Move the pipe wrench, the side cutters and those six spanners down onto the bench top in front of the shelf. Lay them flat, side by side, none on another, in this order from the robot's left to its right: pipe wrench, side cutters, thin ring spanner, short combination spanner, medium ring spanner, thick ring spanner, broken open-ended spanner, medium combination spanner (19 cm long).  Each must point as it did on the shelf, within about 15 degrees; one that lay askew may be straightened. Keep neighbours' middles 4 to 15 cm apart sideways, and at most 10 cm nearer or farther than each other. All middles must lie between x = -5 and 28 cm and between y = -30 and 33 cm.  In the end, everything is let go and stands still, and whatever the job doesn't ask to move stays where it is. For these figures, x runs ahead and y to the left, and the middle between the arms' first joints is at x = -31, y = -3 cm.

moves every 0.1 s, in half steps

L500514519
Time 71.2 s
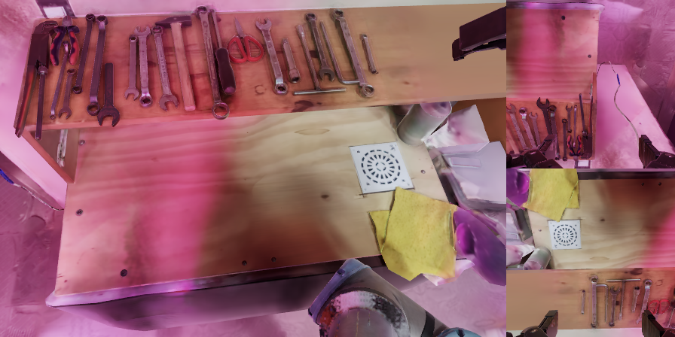C563 R582583338492587548401497489087 L399586313495588546401501487087

L498528539
L498558577500500500467
L496584611500500500467
L496606641500500500467
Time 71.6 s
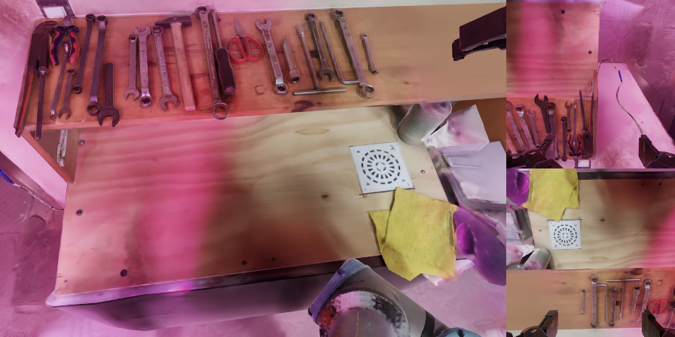C563 R582583338492587548401497489087 L399590318495588546401501487087

L496620660
L495630670500500500481
L494634676500500500494
L493638678
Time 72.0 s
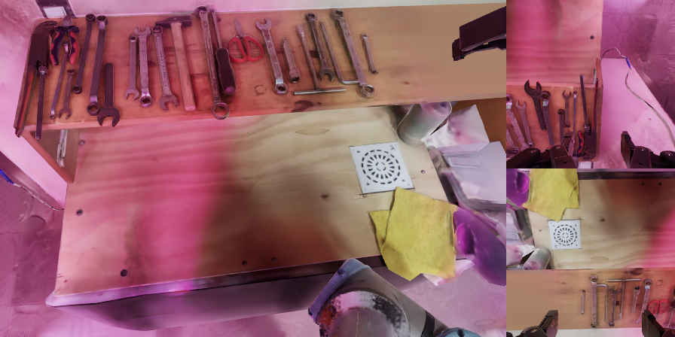C563 R582583338492587548401497489087 L398606341495588546401501486054

L493638681
L491638682486500500500
L487634684472500496500
L486624671457498496500
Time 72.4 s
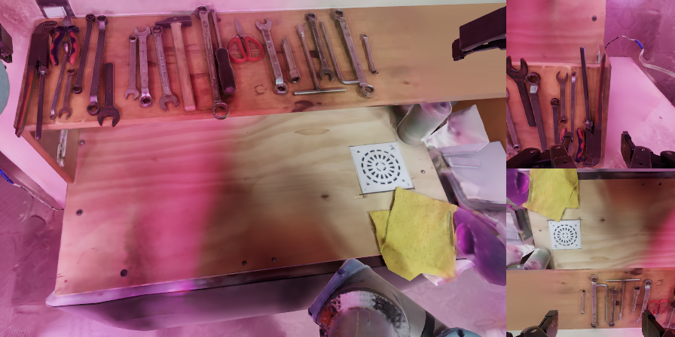C563 R582583338492587548401497489087 L397622362495591542401501486054

L483616659447498495500
L485594624452498495500
L487572597456498494500
L491548562472498496500
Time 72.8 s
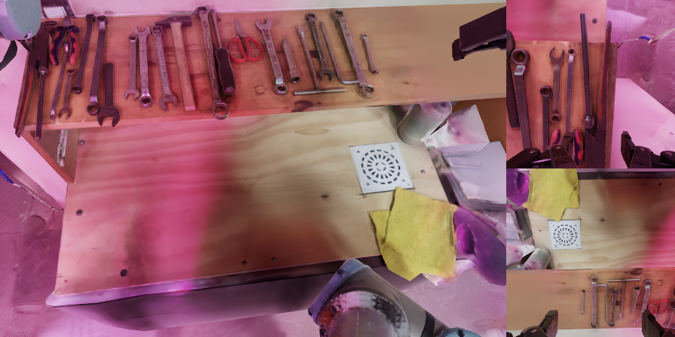C563 R582583338492587548401497489087 L396634379497597523401500485054

L495528538482498497500
L497514521490500499500
L499506510
L499502506
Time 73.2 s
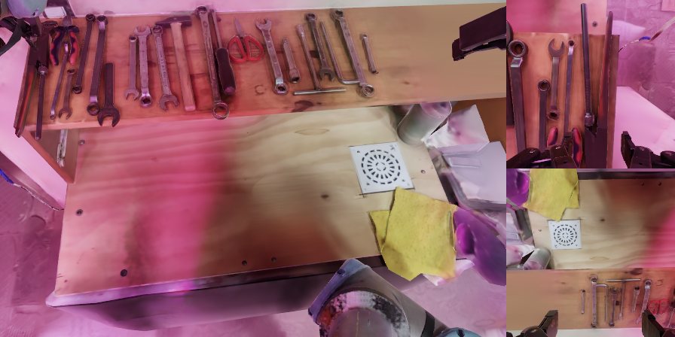C563 R582583338492587548401497489087 L395637382497598517401500485054

hold
hold
hold
hold
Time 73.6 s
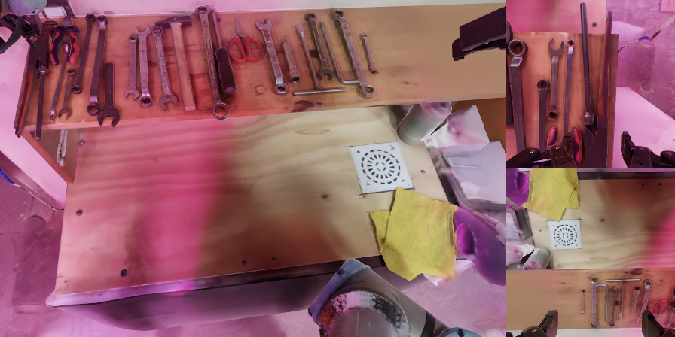C563 R582583338492587548401497489087 L395637382497599517401500485054

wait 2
L500522500
L499544503
L498562504
L496574505500498500500
L498574504
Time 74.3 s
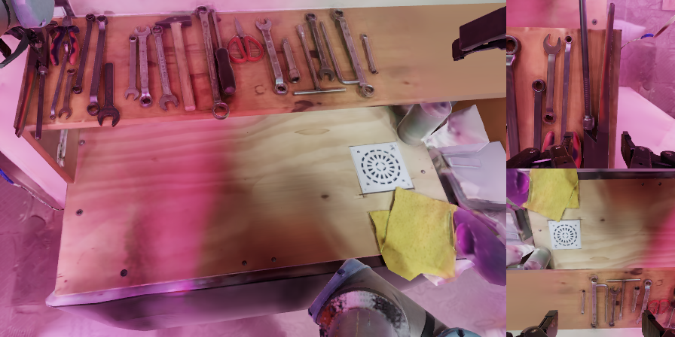C563 R582583338492587548401497489087 L395643383497598517401500485054

L498574504
L498570501
L500568500
L499556498
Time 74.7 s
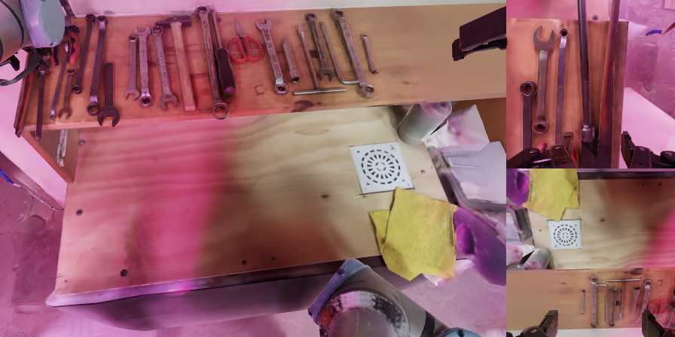C563 R582583338492587548401497489087 L395651383497598517401500485054

L499544498
L499530498
L499520498
L499512498
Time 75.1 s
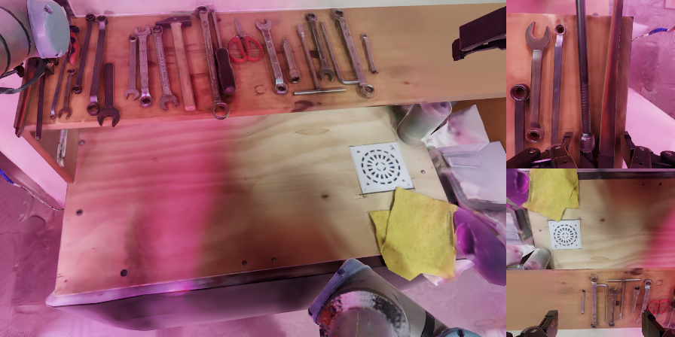C563 R582583338492587548401497489087 L395655383497598517401500485054

L499508498
L499504498500500500460
L500502500500500500460
L500502500500500500460
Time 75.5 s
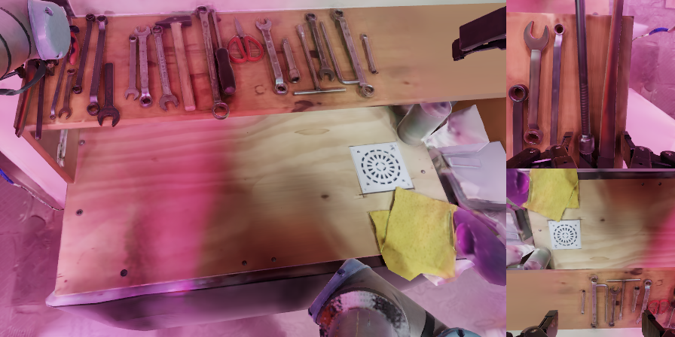C563 R582583338492587548401497489087 L395656383497598517401500485048

L502502499
L502502499500500500460
L502500499500500500461
L502486499500500500461
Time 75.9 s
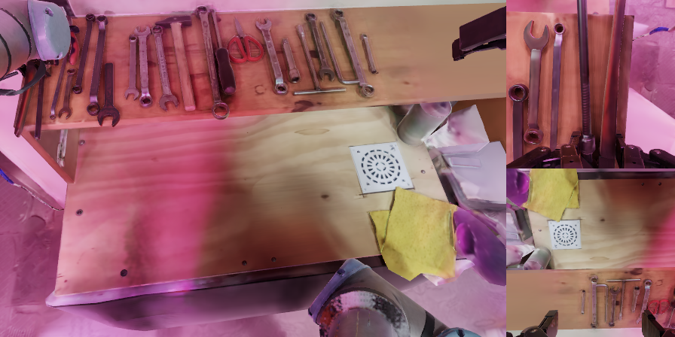C563 R582583338492587548401497489087 L395656383497598517401500485039

L501474497500500500461
L500450493
L501430490
L503422486
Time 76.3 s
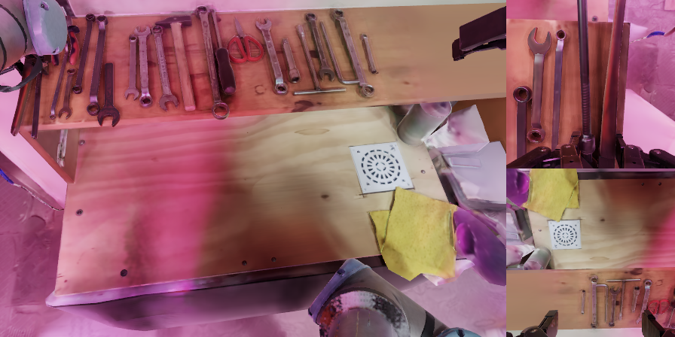C563 R582583338492587548401497489087 L395653382497599516401500485039

L503426479
L506444482
L504460488
L503474493
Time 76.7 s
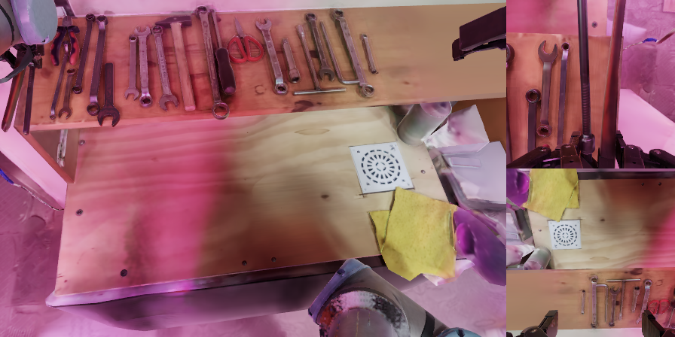C563 R582583338492587548401497489087 L395646380497599517401500485039

L502482496
L502488499
L501490502
L501494502
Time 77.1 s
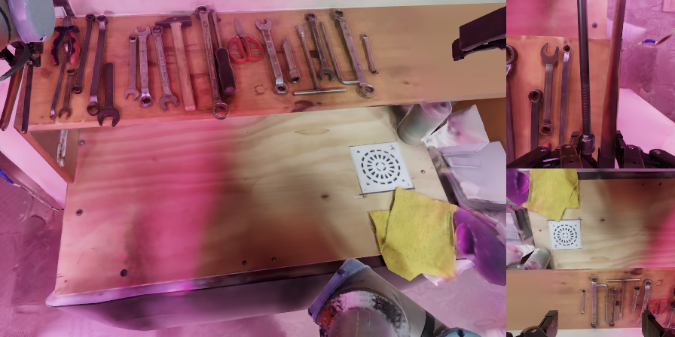C563 R582583338492587548401497489087 L395644379497598517401500485039

hold
hold
hold
hold
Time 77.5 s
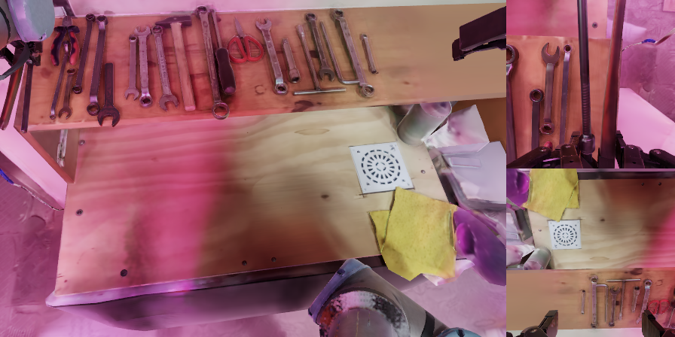C563 R582583338492587548401497489087 L395644380497598518401500485039

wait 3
L505502478
L512502455
L525502407
L535498367
L545498331
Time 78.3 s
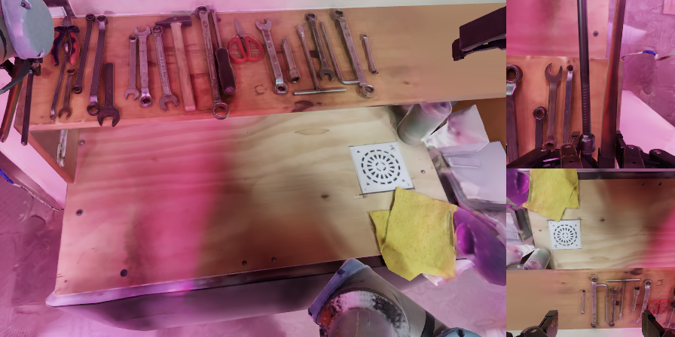C563 R582583338492587548401497489087 L398644371497598517401500485039

L552498307
L555500294
L556500286499502498490
L556500284
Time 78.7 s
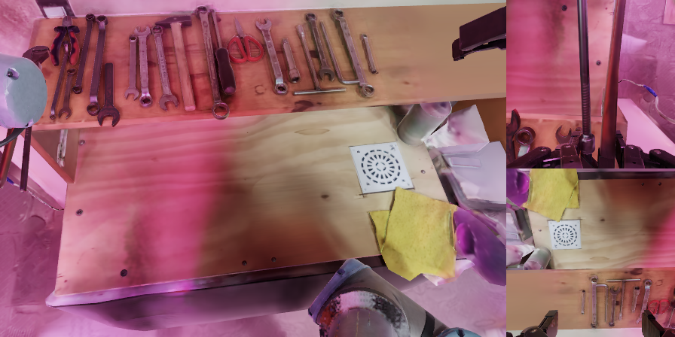C563 R582583338492587548401497489087 L405643347498598518401500485039

L557502281
L556504279
L556506279
L555534289
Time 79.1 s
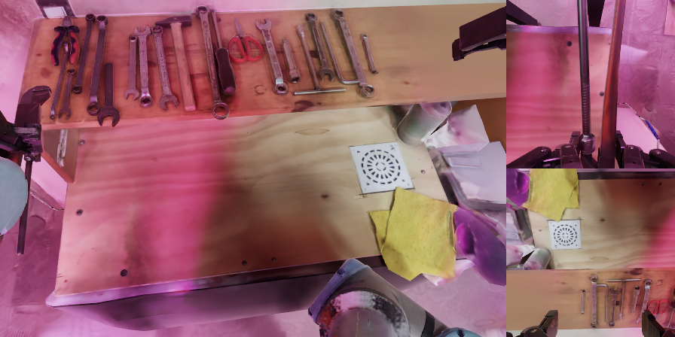C563 R582583338492587548401497489087 L412642321498598517401501485039

L556560298498502501490
L548612343
L542652382
L532686426
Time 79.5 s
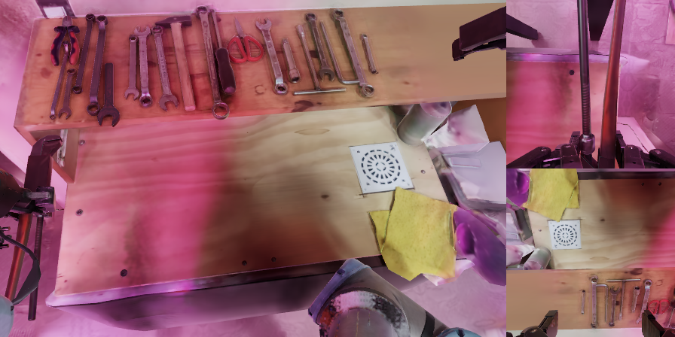C563 R582583338492587548401497489087 L418653301498599517401500486039

L527706457
L520716483
L516720499
L507714531
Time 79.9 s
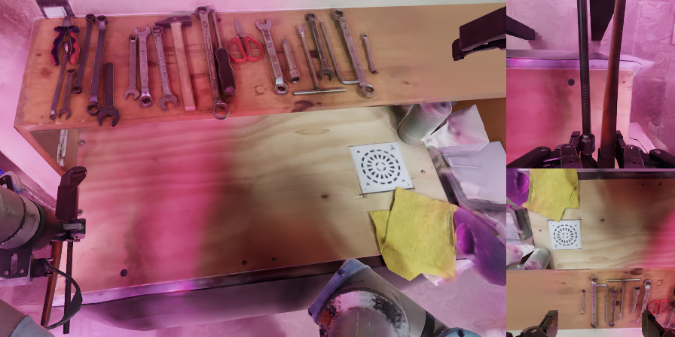C563 R582583338492587548401497489087 L422679299498599517401500486039

L500706557
L490688586
L483674609
L482652615
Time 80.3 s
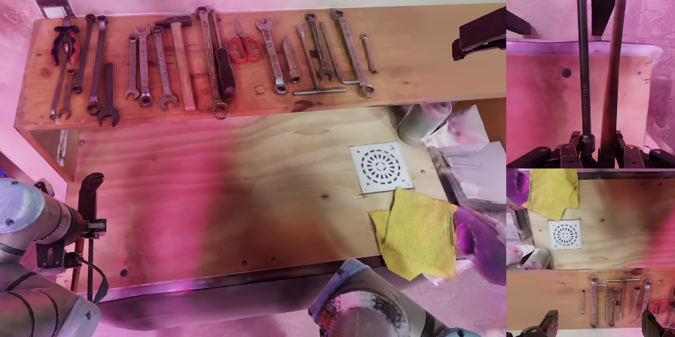C563 R582583338492587548401497489087 L422699307498599517401500486039

L481636613
L482622589
L486612568
L490594541
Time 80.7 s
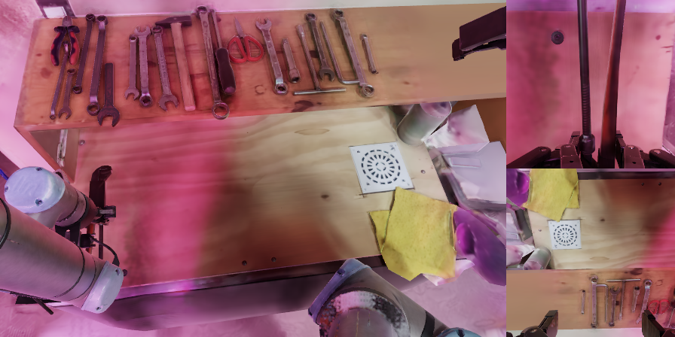C563 R582583338492587548401497489087 L420715320498599517401500486039

L493580523
L496556512
L498538504
L498522501500500500514
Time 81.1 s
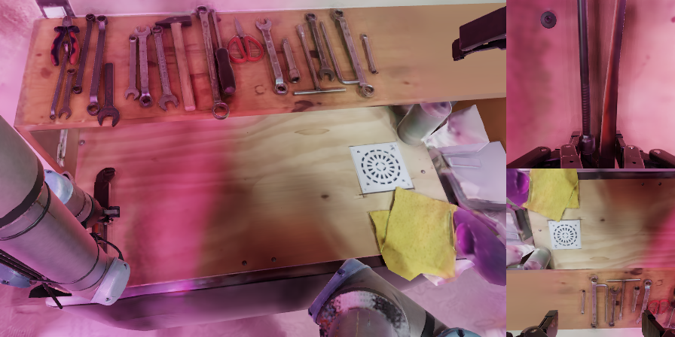C563 R582583338492587548401497489087 L419724323498599517401500486039

L499510498500500500510
L499504498500500500510
L498502497500500500510
L498500497500500500508
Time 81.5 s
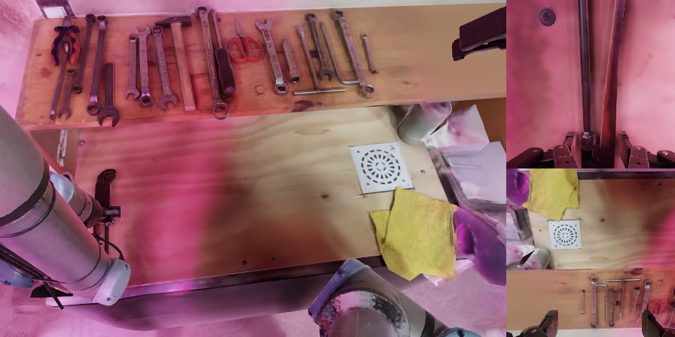C563 R582583338492587548401497489087 L419724323498598517401500486050

L498502497
L500500496
hold
hold
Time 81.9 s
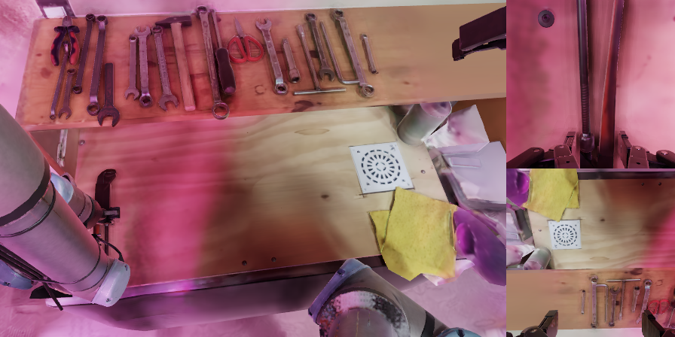C563 R582583338492587548401497489087 L419725323498598517401500486049

hold
hold
L501474502
L501448502
L503396501
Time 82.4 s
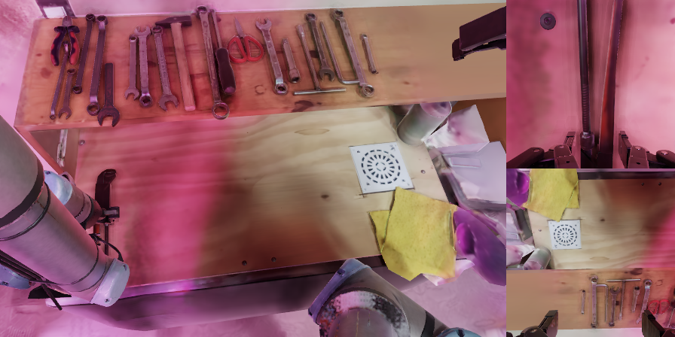C563 R582583338492587548401497489087 L419722323498599517401500486049

L505352497
L510312496
L512288493
L515274493
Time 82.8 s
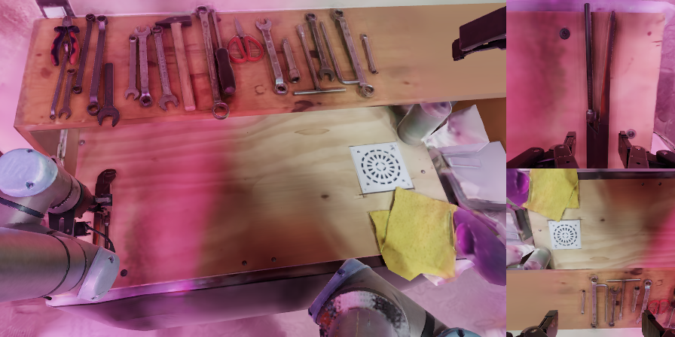C563 R582583338492587548401497489087 L420702323498599517401500486049

L515266493
L516262499500500500476
L515260505500500500476
L516266533500500500476
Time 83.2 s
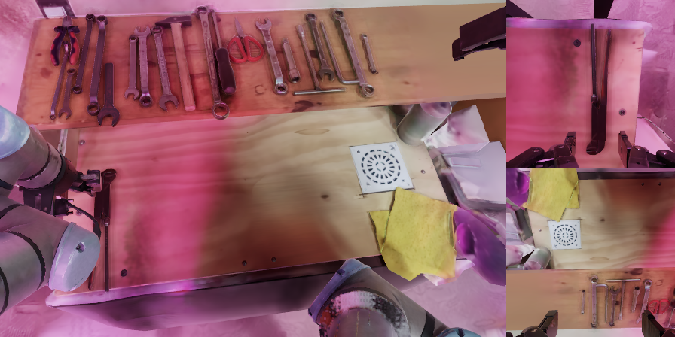C563 R582583338492587548401497489087 L423674323498599517401500486043

L517272558
L515306604494500499489
L513338643489502497500
L509388681485502498500
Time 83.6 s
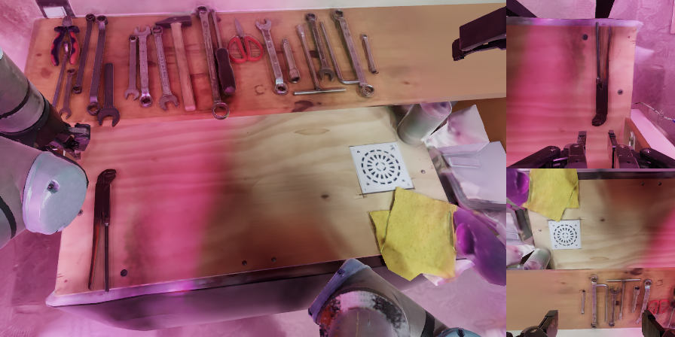C563 R582583338492587548401497489087 L425650334498599515401500486025

L507428708482504497500
L504462723482504497500
L504484733482502497500
L502498727483502499500
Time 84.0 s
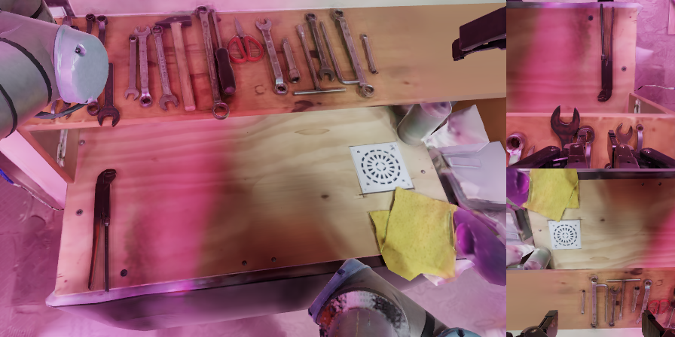C563 R582583338492587548401497489087 L426643356499600508401500488025

L501504718483502499500
L500508681486502500500
L499508646489502497500
L499506597492502498500
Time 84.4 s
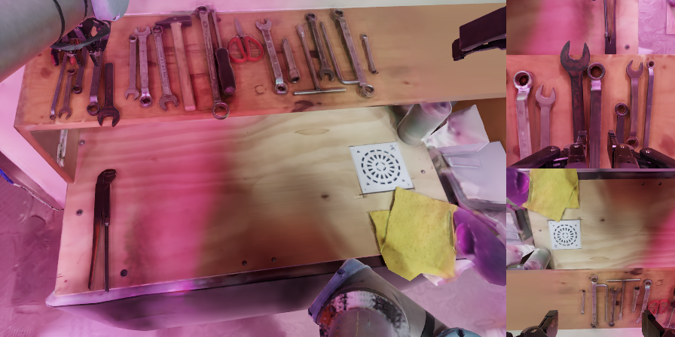C563 R582583338492587548401497489087 L426643381500600502401500488025

L499504559
L498502532
L499502517
L498502508
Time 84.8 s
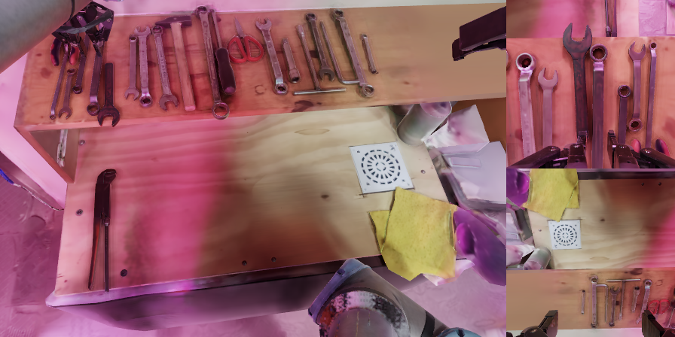C563 R582583338492587548401497489087 L426644388500600500401500489025

L498502504
hold
hold
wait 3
L499520498
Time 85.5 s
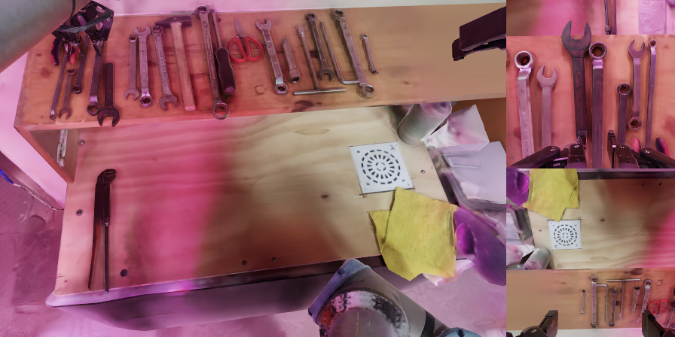C563 R582583338492587548401497489087 L426644389500600499401500489025

L496540500
L497552502
L497562502
L498556501
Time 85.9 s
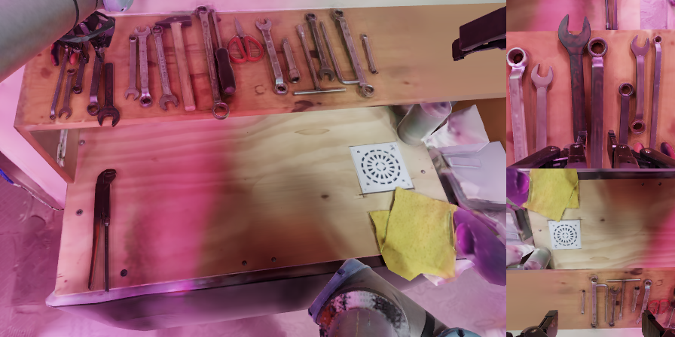C563 R582583338492587548401497489087 L425649389501600500401500489025

L498544501
L500530500
L500520500
L500512500
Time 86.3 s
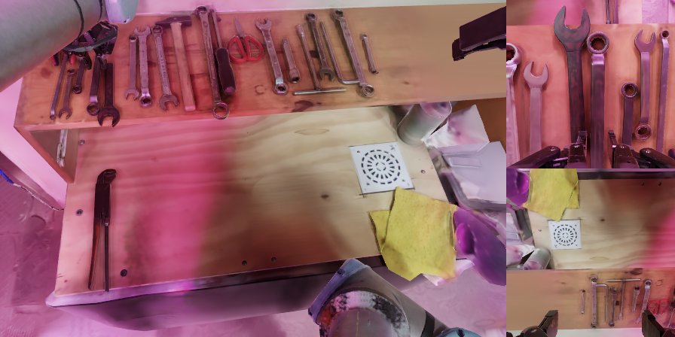C563 R582583338492587548401497489087 L425653389501600500401501489025

L500508500
L500504500500498500475
L500502500500498500475
L500502500500498500475
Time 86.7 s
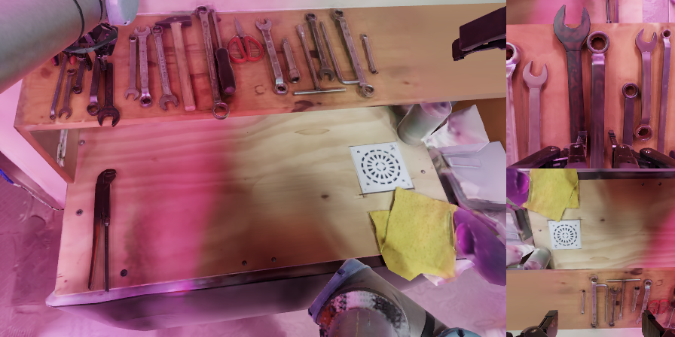C563 R582583338492587548401497489087 L425654388501600500401501489020

hold
L500488500500500500485
L500474500500500500485
L500450496500500500485
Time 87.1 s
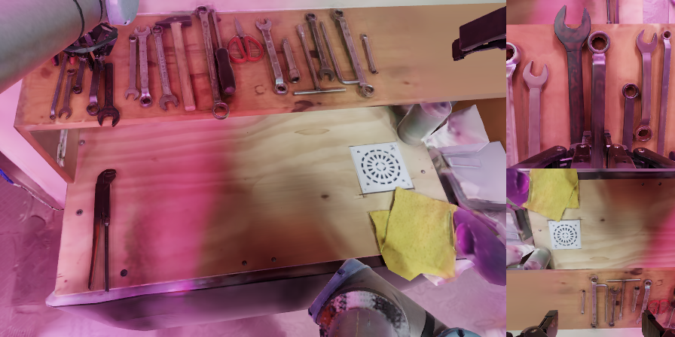C563 R582583338492587548401497489087 L425654388500600499401500488015

L502430492
L502422485
L504426476
L503446479
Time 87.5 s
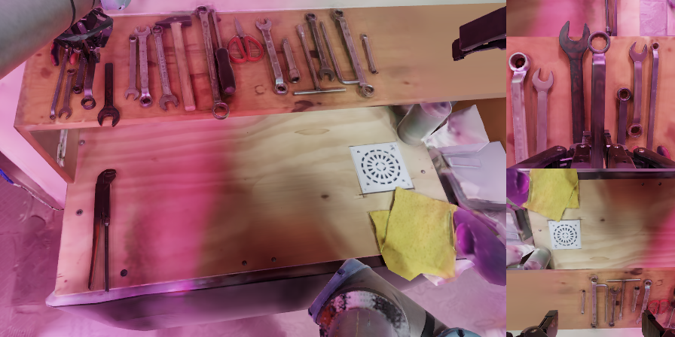C563 R582583338492587548401497489087 L425646387500600499401500488015

L505462485
L504476491
L501486494
L501490497
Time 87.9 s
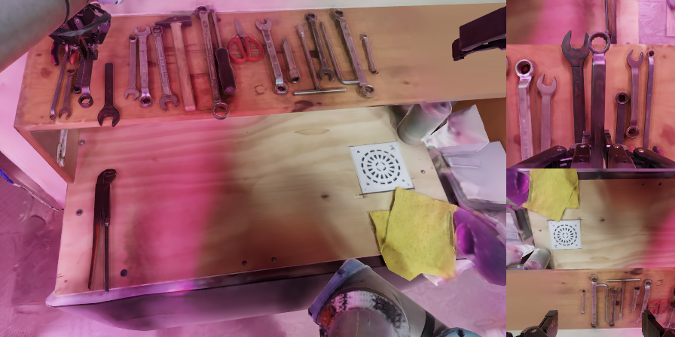C563 R582583338492587548401497489087 L426643385500600499401500488015

L502492499
L502494499
L502496499
hold
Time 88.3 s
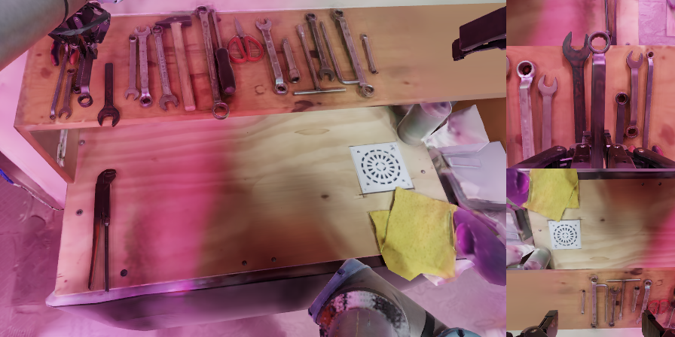C563 R582583338492587548401497489087 L426642385501600500401501488015

hold
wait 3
L511500479
L523500457
L545498413
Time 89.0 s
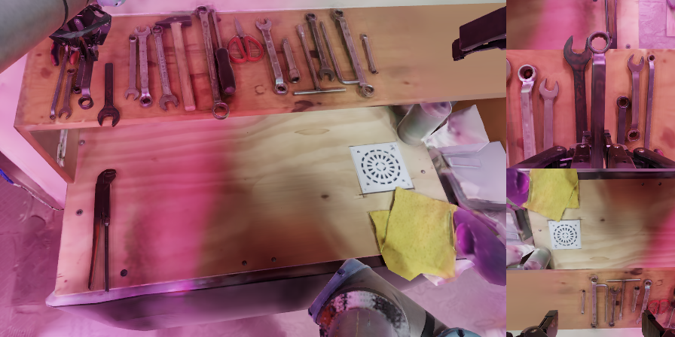C563 R582583338492587548401497489087 L426642384501600500401500488015

L564498376
L581498342
L592498318
L598498305500498500490
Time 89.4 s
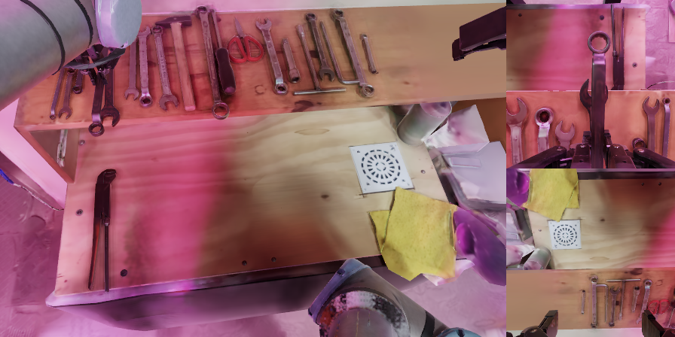C563 R582583338492587548401497489087 L436642366500600500401500488015

L601500298
L601500296
L602500293
L602500293500498500490
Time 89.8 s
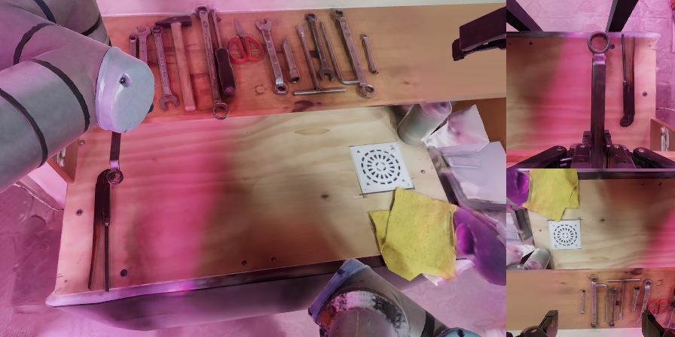C563 R582583338492587548401497489087 L447641344500600500401500488015

L602500293
L607520301
L613540310500496500490
L615586348
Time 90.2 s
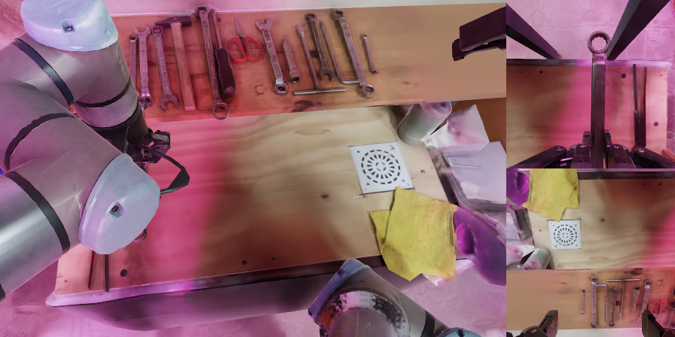C563 R582583338492587548401497489087 L460642320500600500401500487015

L617624385
L611660429
L606682462
L600698487
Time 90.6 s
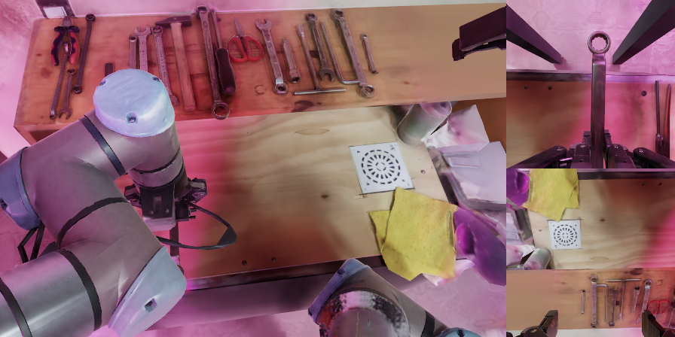C563 R582583338492587548401497489087 L476660307501600500401501486015

L596706499
L586710517
L575714533
L552710557
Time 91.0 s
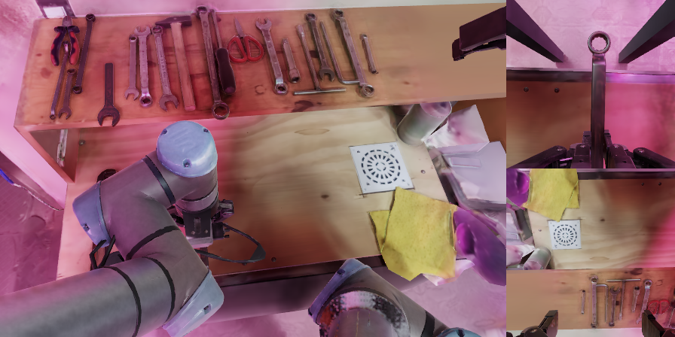C563 R582583338492587548401497489087 L486682308501600500401501486015

L532704579
L513684589
L501666593
L494644577
